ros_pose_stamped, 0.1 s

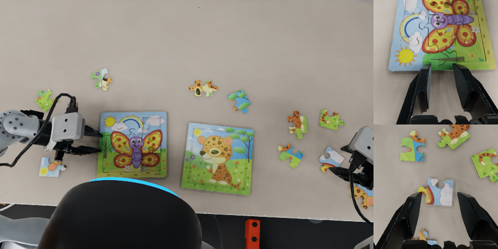R 243 -340 27, 28 51 -81, 87 -49 -1, 49. L 210 172 16, 11 -74 -67, -99 -15 1, 29. Camera 64 -44 672, 31 4 -95, 14 -99 0
right_pose: {position: {x: 0.2428, y: -0.3402, z: 0.0274}, orientation: {x: -0.822, y: -0.480, z: -0.261, w: 0.159}}
right_gripper: {position: 0.0488}
left_pose: {position: {x: 0.2101, y: 0.1719, z: 0.0158}, orientation: {x: 0.694, y: -0.593, z: 0.308, w: 0.268}}
left_gripper: {position: 0.0288}

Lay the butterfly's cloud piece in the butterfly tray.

right_pose: {position: {x: 0.2400, y: -0.3468, z: 0.0275}, orientation: {x: -0.828, y: -0.473, z: -0.259, w: 0.152}}
right_gripper: {position: 0.0490}
left_pose: {position: {x: 0.2043, y: 0.1747, z: 0.0087}, orientation: {x: 0.703, y: -0.589, z: 0.293, w: 0.270}}
left_gripper: {position: 0.0297}
